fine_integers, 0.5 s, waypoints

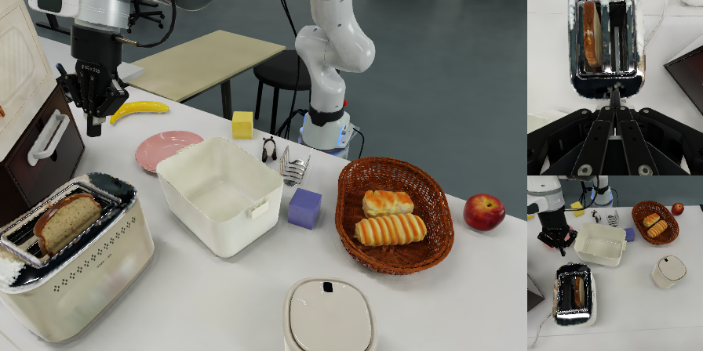R 758 -81 289, 38 3 -92, 9 -100 1, 0. Camera 1011 460 626, -62 -44 -65, -58 81 0
75814,-8068,28926,-30691,-1344,-6142,37

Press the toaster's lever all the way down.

72138,-9614,20210,-30545,-1814,-6241,0
